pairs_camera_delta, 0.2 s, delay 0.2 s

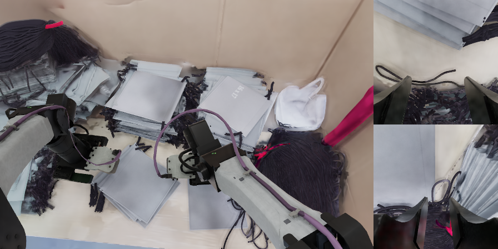R 91 125 692, -1 20 98, -5 -98 20, 32. L -301 116 689, 14 52 84, -19 85 -49, 77. Camera 705, 0 -53 -85

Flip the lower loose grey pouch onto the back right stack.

R: position x=-2 y=-1 z=+6 rotation rx=-1.0 ry=-0.1 rz=-1.2 grip=+1 | L: position x=-5 y=+14 z=-3 rotation rx=-2.6 ry=+0.8 rz=+1.2 grip=+1
